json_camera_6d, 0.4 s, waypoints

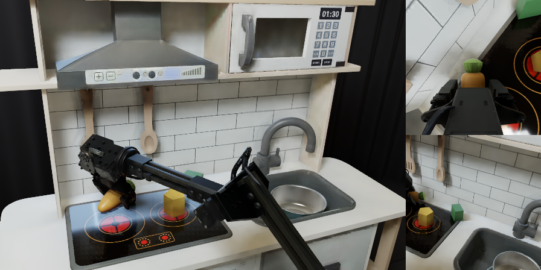R -170 120 736, 6 62 79, 84 39 -37, 50. Camera 480, 4 -93 -38
{"arm": {"position": [-0.170, 0.120, 0.736], "rotation": [0.533, -0.685, 0.497, 0.844, 0.389, -0.369], "gripper": 0.050}}

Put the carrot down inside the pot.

{"arm": {"position": [-0.171, 0.115, 0.735], "rotation": [0.532, -0.685, 0.499, 0.846, 0.401, -0.351], "gripper": 0.051}}
